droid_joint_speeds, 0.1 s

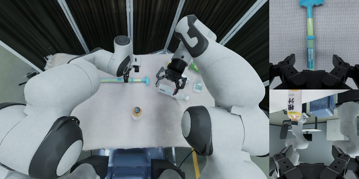R joints -2 41 -4 -75 30 46 -20, 466 -169 286, -87 42 -27, -43 -90 0, 85. L joints -13 31 -6 -103 4 134 23, 624 45 113, 1 0 -100, -100 -3 -1, 85. Camera 238 -31 848, 36 2 -93, 6 -100 0

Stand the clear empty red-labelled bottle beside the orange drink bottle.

[-0.29, -0.24, -0.07, -0.11, -0.38, -0.25, -0.36, 0.01, -0.43, 0.05, -0.02, 0.12, 0.19, -0.06, -0.43, 0.00]
